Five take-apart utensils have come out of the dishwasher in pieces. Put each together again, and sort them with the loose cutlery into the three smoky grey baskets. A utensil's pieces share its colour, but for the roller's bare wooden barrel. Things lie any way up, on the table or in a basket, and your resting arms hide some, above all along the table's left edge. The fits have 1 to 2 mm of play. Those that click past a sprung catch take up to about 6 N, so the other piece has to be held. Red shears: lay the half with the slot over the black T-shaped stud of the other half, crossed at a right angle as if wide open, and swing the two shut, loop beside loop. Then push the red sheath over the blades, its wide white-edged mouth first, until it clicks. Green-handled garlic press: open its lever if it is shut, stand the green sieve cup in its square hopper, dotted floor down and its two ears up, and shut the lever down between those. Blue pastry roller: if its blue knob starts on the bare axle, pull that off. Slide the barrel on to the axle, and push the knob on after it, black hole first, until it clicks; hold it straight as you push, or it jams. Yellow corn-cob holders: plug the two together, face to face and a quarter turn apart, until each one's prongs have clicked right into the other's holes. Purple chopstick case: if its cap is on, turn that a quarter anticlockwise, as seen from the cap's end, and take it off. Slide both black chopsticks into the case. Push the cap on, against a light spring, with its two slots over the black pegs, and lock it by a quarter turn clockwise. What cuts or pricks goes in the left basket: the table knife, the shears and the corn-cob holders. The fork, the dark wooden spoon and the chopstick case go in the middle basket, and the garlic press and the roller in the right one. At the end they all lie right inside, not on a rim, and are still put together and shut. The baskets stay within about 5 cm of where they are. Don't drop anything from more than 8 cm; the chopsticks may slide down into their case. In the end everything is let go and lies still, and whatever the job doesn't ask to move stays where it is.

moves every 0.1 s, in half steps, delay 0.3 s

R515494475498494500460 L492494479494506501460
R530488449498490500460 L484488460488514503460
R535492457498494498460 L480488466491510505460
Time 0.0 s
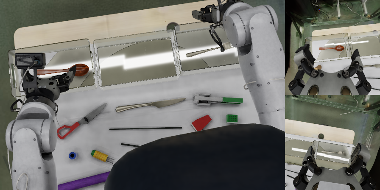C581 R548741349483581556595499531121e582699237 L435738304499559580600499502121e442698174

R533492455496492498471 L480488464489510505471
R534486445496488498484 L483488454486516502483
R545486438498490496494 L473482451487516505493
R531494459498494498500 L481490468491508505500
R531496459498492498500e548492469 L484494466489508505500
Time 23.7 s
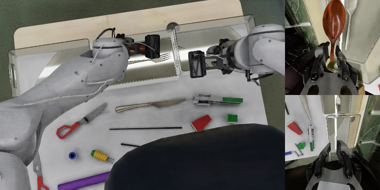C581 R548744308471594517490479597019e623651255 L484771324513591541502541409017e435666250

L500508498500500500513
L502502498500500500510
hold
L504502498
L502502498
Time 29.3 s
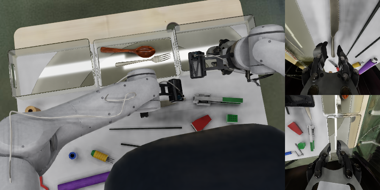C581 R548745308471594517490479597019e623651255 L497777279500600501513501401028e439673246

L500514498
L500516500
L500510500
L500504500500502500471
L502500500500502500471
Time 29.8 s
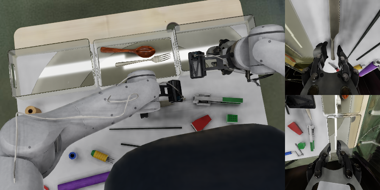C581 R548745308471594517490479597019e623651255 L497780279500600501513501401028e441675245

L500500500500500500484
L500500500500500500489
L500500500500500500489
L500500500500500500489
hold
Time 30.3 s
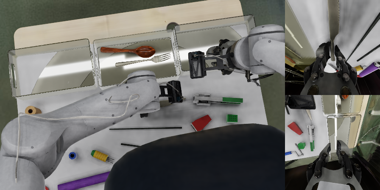C581 R548745308471594517490479597019e623651255 L497781279500600501512501401011e440674246

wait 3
L500470500
L500442500
L503434506
L501442506
L502466504
L501488506
hold
hold
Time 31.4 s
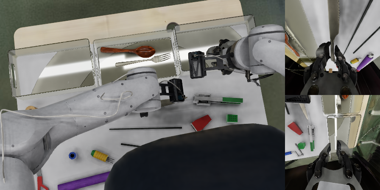C581 R548745308471594517490479597019e623651255 L497769279500600500512500401011e435671247

R501502488500502500527 L475484509
R502506478498504500527 L448470516
R502508478498502500517 L454474517
R504506482 L456474515
R504506480498502500500 L450470515
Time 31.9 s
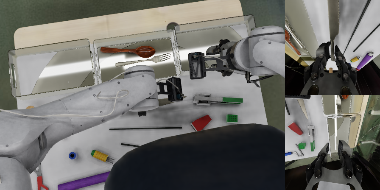C581 R548745306471594517491479597043e624651255 L492766280500600500512500401011e431669247

R502508478 L435464523
R502506486 L462476516
R504506484498502500500 L460480516500498500490
R504506480498504502500 L448478515
R505508472 L431472523
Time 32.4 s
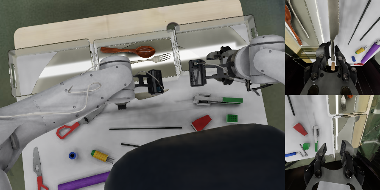C581 R548746302471594516492481598045e626651253 L480760284500600501512501401011e420663246

R504506482 L460482514
R502506480498504500500 L460486516
R503508476 L446486516500498498490
R503510468498502500500 L427484524
R504508480 L456490517
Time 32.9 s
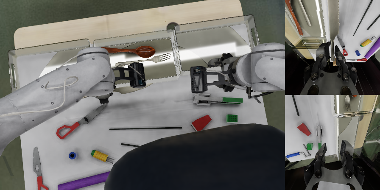C581 R549748297471594516495482598045e627651251 L467755287500600500512500401011e412659243

R504506480498502500500 L456494517e482500484
R505508476498504500500 L444496518e478500480
R505510470496504502500 L425498522
R504506480 L454498513
R504506480 L454500515
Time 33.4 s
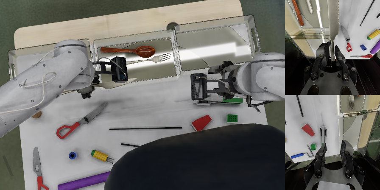C581 R549749291471594515497483599045e629651248 L452754291501600500513500401011e407656240

R503508476500504500500 L444502520
R503510468498504500500 L423502526
R502506478 L452500517
R504506480498502500500 L454502515
R505508476498504500500 L444506518500498500490
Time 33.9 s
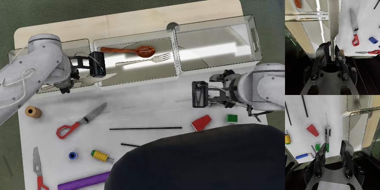C581 R550751285470594515500484599045e630651246 L438754295500600500514500401011e403655237

R505510468 L423508522
R504508480 L454504515
R505508476496504500500 L460520514e505492511
R503510468496506502500 L456536515e514498516
R503510470 L453532511
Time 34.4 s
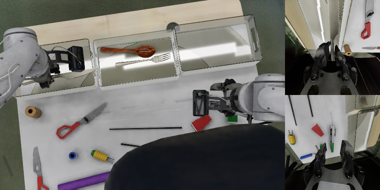C581 R551753280471594514502486599045e632652244 L426757299501600500515500401011e403655237

R505510468498502500500 L479544504
R504510462498504500500 L500564500
R503508468 L501546494
R505510470496504502500e508508483 L498544496
R506512464498506502500e508508479 L500556502e540522518
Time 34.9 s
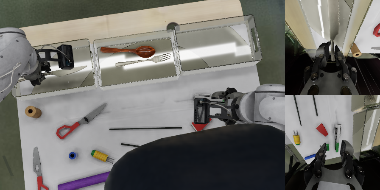C581 R551755273470595513505488599045e633652242 L420767301501600500515500401011e407657239

R505514452496506502500 L502556496e540522518
R503512452496504502500 L496538498
R505514452496504500500 L496518500502498500514
R507514452496506500500 L498506498500498500512
R507514452496506502500 L498500500500500500509
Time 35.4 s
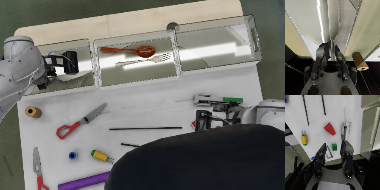C581 R552758262470595512509490599045e635653238 L420779301500600500515500401012e415663242

R505514452496504502500
R507514454494504499500 L502470500
R505512456496504500500 L502440500e456448499
R503508470 L501444506e466450502
R503508470496504502500 L498444502
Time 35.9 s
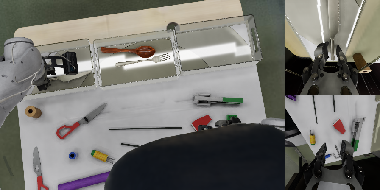C581 R554761252470595511514493599045e636654235 L420776300500600500516500401022e413660242

R503508474 L503436494
R505510468496504500500 L504424498500502498500
R502506478 L506450501
R502504480 L518468480500508496523
R502506480500502500500 L533474453499514494523
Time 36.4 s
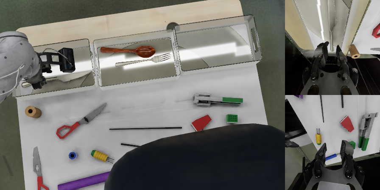C581 R554763245470595510517495598045e636654234 L420761299501600500515499401022e405651240

R503508472498504500500 L536470444497514492514e466464476
R500506482 L520480466498508496500e483470490
R500504482 L522488466498510496500
R500506480498502502500 L533490451499514492500
R501508472 L541490438497516490500
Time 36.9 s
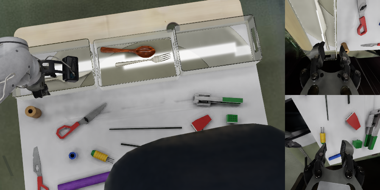C581 R555764240470595509519496598045e636655233 L426755291505600498506498400044e398644235

R504506480 L526494461499510494500
R504504482498502500500 L526498461501510494500
R502504484 L534498449499514494500
R502506480498502500500 L541500434497516492500e489488487
R502504486 L529500457499510494500e494488495
